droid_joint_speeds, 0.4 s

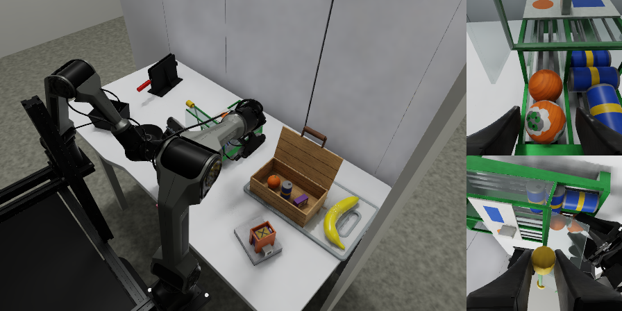R joints 15 98 -73 42 50 77, 359 -76 191, 23 60 -76, -96 3 -27, 21. L joints -61 115 -48 -83 -52 39, 319 42 67, 86 -3 -51, -4 -100 -1, 56. Camera -122 -603 836, 48 49 -73, 72 -70 0

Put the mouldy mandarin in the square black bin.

[0.00, 0.00, 0.00, 0.00, 0.00, 0.00, 0.82, 0.01, 0.00, 0.00, 0.01, 0.00, 0.00, 0.44]
